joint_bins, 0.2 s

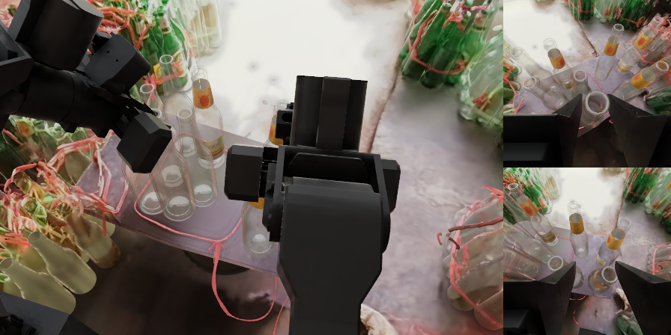R joints 10 61 73 -58 0 0, 282 -181 284, 68 12 -72, 17 -99 0, 48. L joints -33 77 86 -56 0 -1, 298 37 294, 56 -37 -74, -54 -84 1, 26. Camera -13 -195 696, 55 16 -82, 29 -96 0

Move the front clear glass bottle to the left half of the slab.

128 128 128 128 128 128 142 129 129 128 127 129 128 0
